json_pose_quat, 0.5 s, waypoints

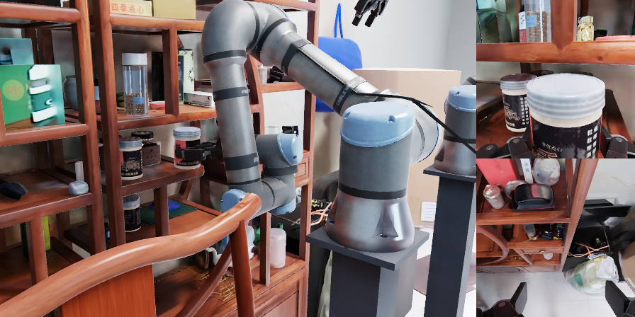R 374 -375 415, 49 -2 -87, -3 -100 1, 88. L 556 251 67, 96 27 -11, 27 -96 0, 70. Camera -292 985 311, 65 -73 -23, -75 -67 0
{"right": {"position": [0.374, -0.375, 0.415], "rotation": [0.010, 0.967, -0.011, 0.254], "gripper": 0.088}, "left": {"position": [0.556, 0.251, 0.067], "rotation": [0.091, -0.737, -0.101, -0.662], "gripper": 0.070}}

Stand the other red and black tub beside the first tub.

{"left": {"position": [0.655, 0.266, 0.062], "rotation": [0.072, -0.741, -0.079, -0.663], "gripper": 0.030}}
